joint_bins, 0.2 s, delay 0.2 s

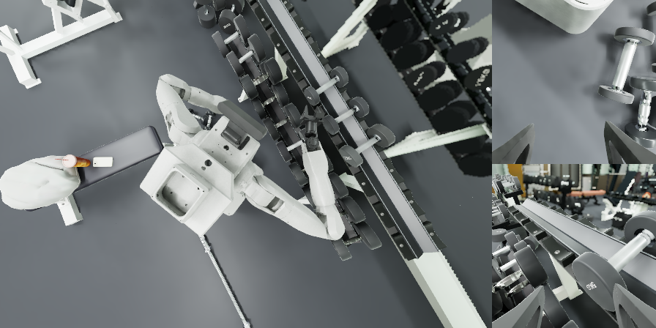R joints -20 -75 33 133 -72 -4 -17, 539 -180 873, 84 54 -6, 54 -84 1, 57. L joints 39 60 -90 -101 -31 -12 60, 303 258 344, -26 -6 -96, -48 87 7, 58. Torso joints -591. Base. Camera -20 -115 1708, 10 4 -99, 62 -79 4

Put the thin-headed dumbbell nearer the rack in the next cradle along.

140 119 134 134 143 145 118 165 118 119 119 151 116 119 122 166 128 128 128 128
